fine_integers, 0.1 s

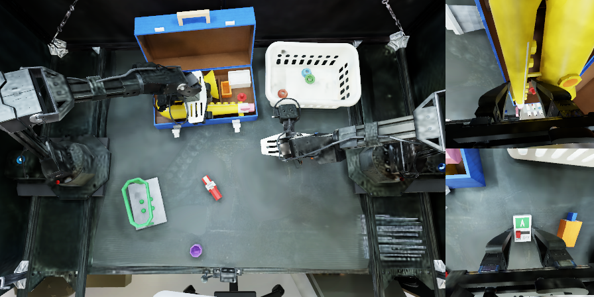R 60 -175 16, 26 -2 -96, 6 -100 3, 37. L 175 50 52, 5 -24 -97, 100 5 3, 47. Camera -136 -5 860, 22 2 -98, -1 -100 -2
6043,-17491,1586,30857,948,4149,3745,17549,4996,5192,20245,21186,-2165,4741

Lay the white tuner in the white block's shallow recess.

6057,-17477,1616,30858,938,4146,0,17529,4609,5648,20095,21102,-2345,4678
